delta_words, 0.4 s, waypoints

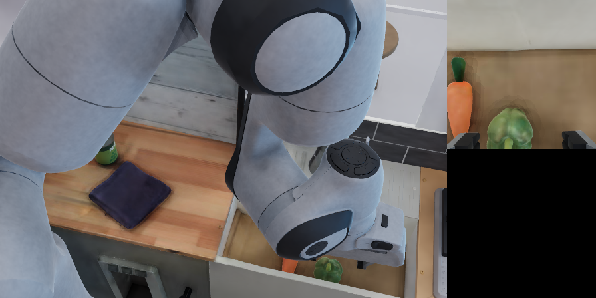R 191 835 456, 9 100 3, 97 -8 -24, 68. Camera 949, 0 77 64, 100 0 0

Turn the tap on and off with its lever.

R right 10 up 71 near 2 tipaway 4 ccw 17 tipright 1 close 4
